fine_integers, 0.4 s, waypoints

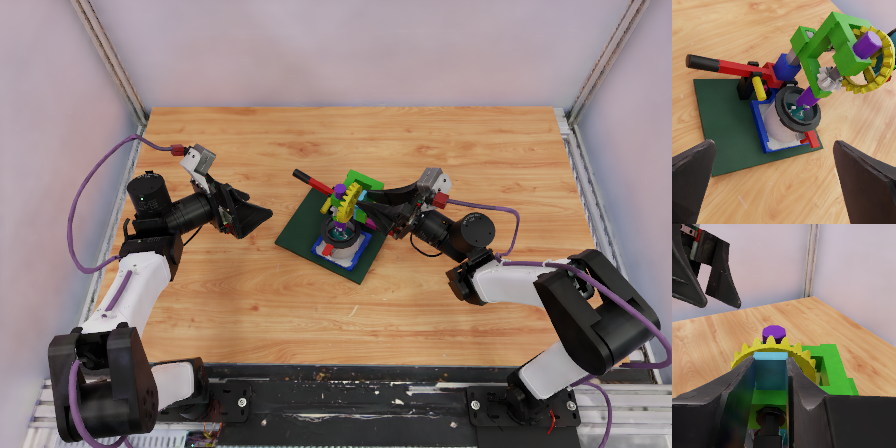R 310 -15 246, 45 85 28, 88 -48 3, 23. L 323 197 213, 61 -78 -17, -67 -62 41, 87. Camera -172 22 954, 52 2 -86, 1 -100 -2
30996,-1510,24613,-12925,-7990,-17478,2329,32297,19694,21321,18817,-4587,12780,8710

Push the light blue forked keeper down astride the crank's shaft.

30996,-1510,24613,-12925,-7990,-17478,3896,32290,19681,21336,18803,-4607,12791,8800
